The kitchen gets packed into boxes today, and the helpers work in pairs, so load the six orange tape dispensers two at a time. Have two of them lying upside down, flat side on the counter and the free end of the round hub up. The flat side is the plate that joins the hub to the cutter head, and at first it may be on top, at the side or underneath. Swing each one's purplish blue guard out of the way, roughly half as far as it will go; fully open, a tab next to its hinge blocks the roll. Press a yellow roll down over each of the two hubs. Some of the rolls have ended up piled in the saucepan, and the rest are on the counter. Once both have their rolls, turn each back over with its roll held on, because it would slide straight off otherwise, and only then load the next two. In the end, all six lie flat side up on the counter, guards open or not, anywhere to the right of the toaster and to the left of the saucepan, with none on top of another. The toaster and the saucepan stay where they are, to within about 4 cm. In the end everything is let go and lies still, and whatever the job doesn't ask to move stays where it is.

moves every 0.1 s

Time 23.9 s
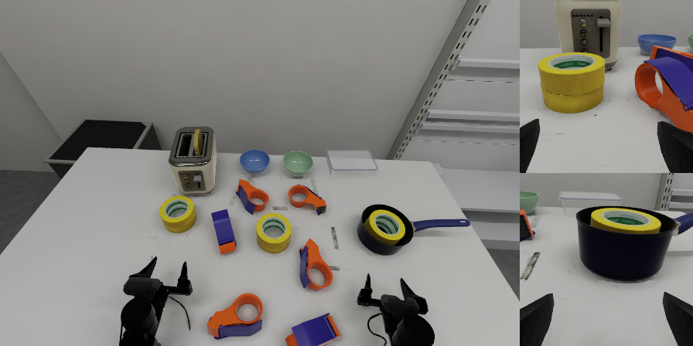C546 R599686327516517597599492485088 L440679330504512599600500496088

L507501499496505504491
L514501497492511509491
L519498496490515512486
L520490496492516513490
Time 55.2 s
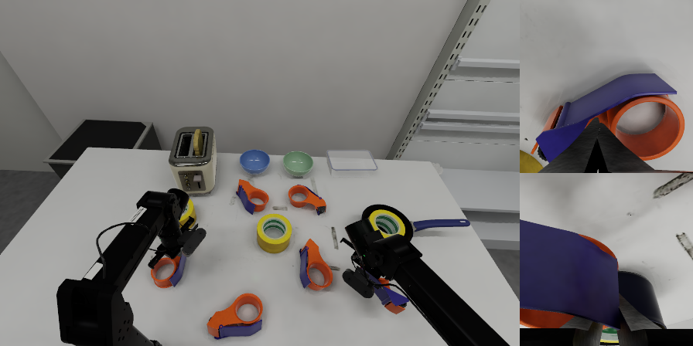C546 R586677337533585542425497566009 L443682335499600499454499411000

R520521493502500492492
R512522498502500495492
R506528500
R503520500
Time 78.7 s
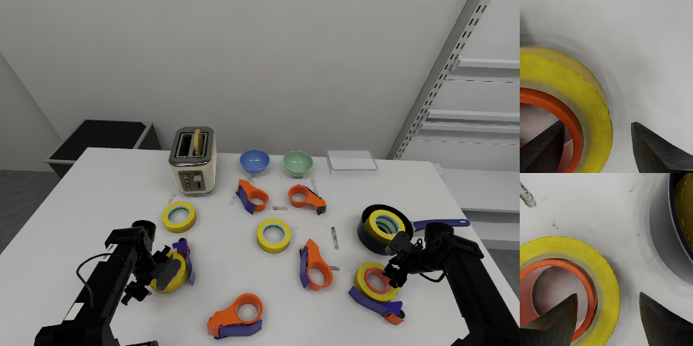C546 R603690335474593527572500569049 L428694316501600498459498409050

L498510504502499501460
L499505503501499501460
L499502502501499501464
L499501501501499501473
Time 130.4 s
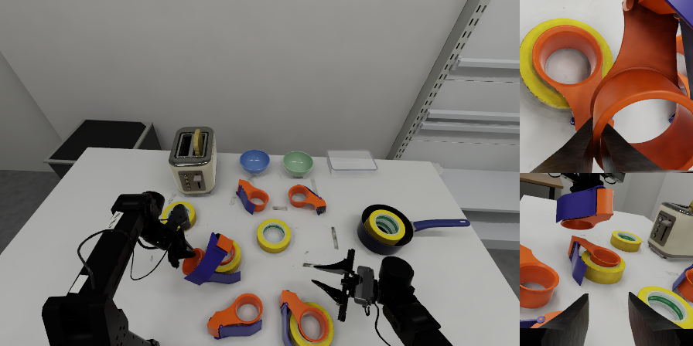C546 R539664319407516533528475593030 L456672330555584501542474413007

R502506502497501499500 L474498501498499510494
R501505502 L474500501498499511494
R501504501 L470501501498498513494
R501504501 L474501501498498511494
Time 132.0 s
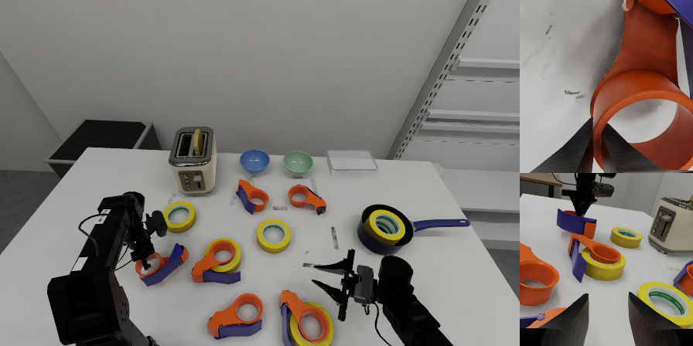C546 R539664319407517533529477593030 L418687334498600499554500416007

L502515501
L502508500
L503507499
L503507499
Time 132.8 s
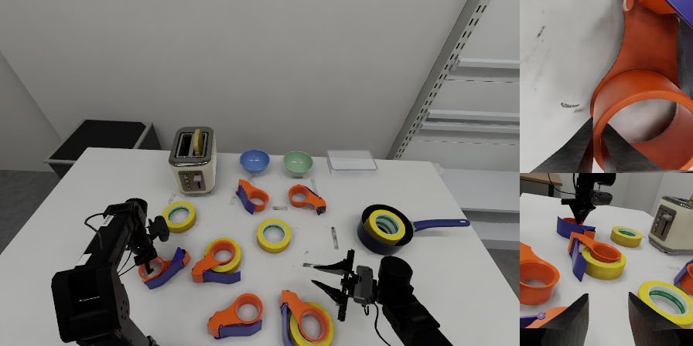C546 R539665319407518533529477593030 L417694335498600500554501416007

L503506499
L504504498499499498520
L504504498498499498520
L503503498498499498515
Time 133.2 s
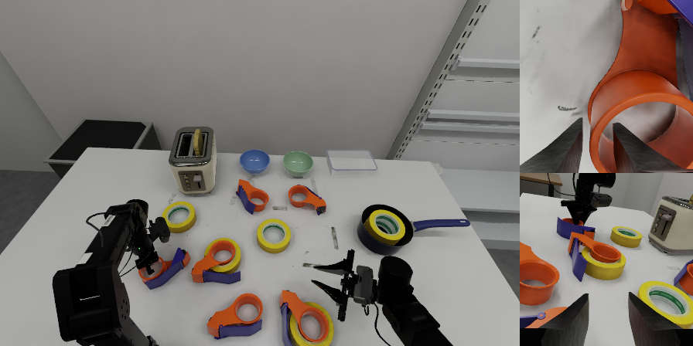C546 R539665319407518533529477593030 L418696334498600499554500416024

L503501498
L503500499
L503500499
L503500498
L503500499
L503500499
L503500499
L503500498
L503500499
L502500499
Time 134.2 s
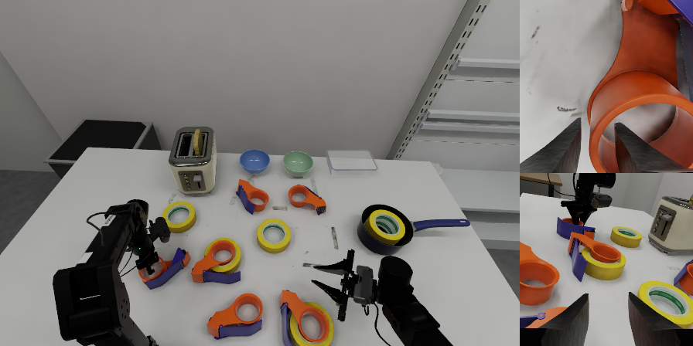C546 R539665319407518533529477593030 L418696334498600499554500416026

L502500499
L502500500
L502500500
L502500499
L502499499
L502499500
L502499500
L502483500
L502466500
L516460495499502498500
L529463489498505498500
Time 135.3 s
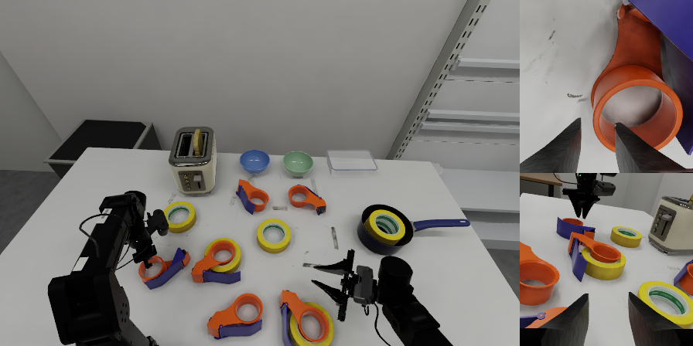C546 R539665319407518533529477593030 L420685335498600499552500415026

L538475485497507498507
L538483486497507498507
L537487487497506498500
L537490487497506499500
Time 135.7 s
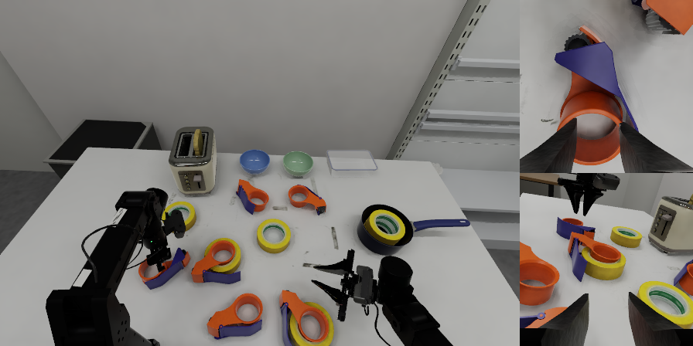C546 R539665319407518533529477593030 L435679330499600496542497409032

L538492487497507499500
L537493487497507499500
L536494487498506499500
L537495487498506499500
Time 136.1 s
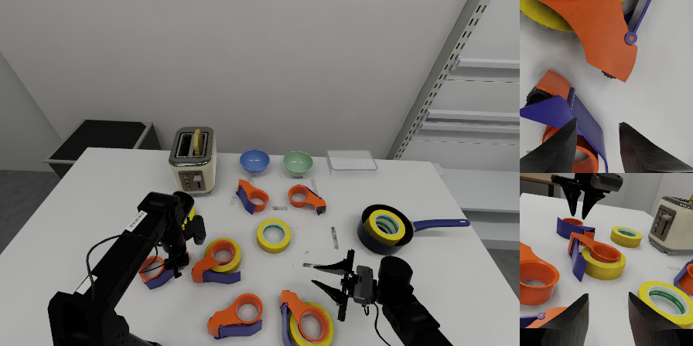C546 R539665319407518533529477593030 L449677326498600494531495405032

L537497487498506499500
L537497487497506499500
L537497488497506498500
L538498488497506498500
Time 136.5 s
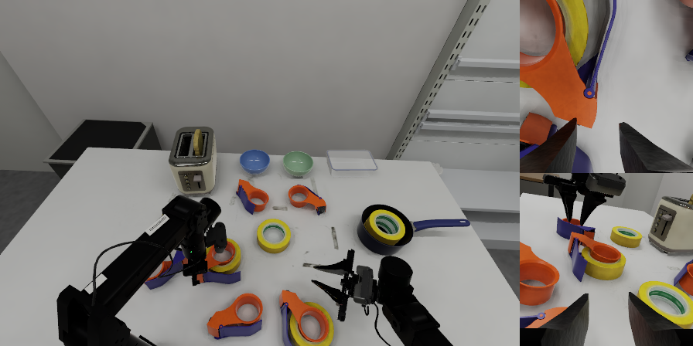C546 R539665319407518533529477593030 L463677322498600492520493402032

L538500487497506499500
L538501487497506499500
L537501488497506499500
L537503488497506498500
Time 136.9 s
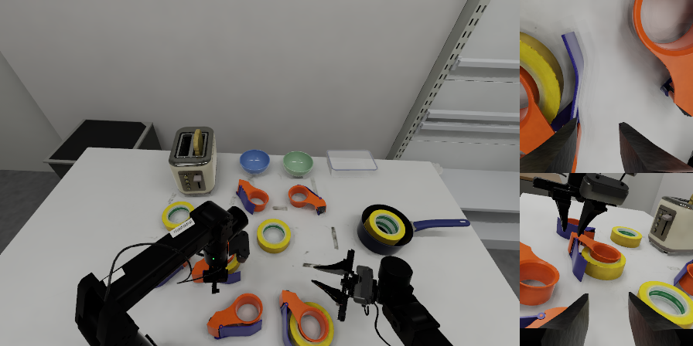C546 R539665319407518533529477593030 L477678318497599490510490401032

L537506488497506498500
L534507489497506499500
L523504493498503499500
L519504494498502499500
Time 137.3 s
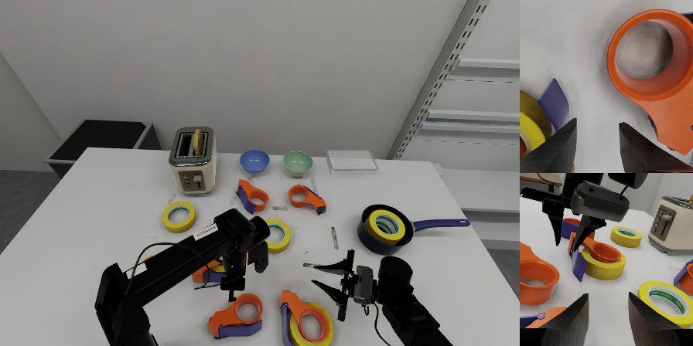C546 R539665319407518533529477593030 L487681315496599488502488401032

L518504495498502499500
L518504494498503499500
L515503495
L512502496499501499500
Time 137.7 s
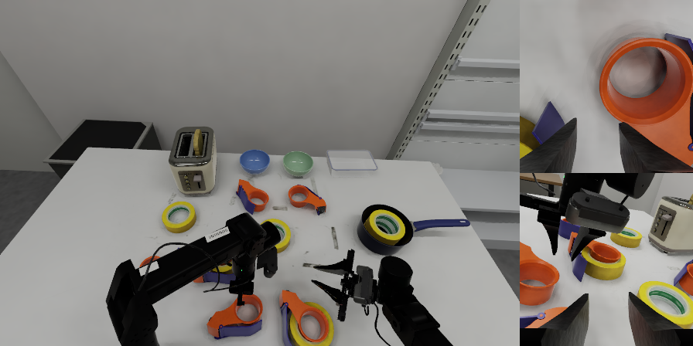C546 R539665319407518533529477593030 L493683313496599487498487401032

L510501497
L510501497499501499500
L509501497
L509501496498501499500
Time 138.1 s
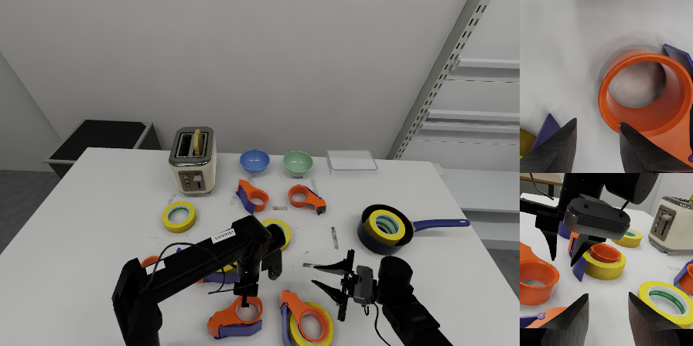C546 R539665319407518533529477593030 L496684313495599487496487401032

L509501496
L506500497
L503499499
L502498499
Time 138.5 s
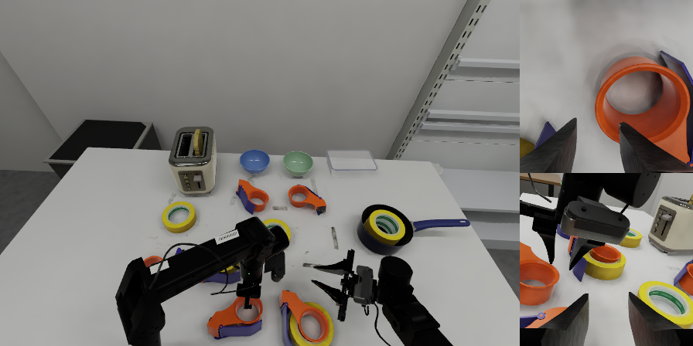C546 R539665319407518533529477593030 L498685312495599487495487401032

L502499499
L501499499
L501499499
L501499499
L501499499
L501498499
L501499499
hold
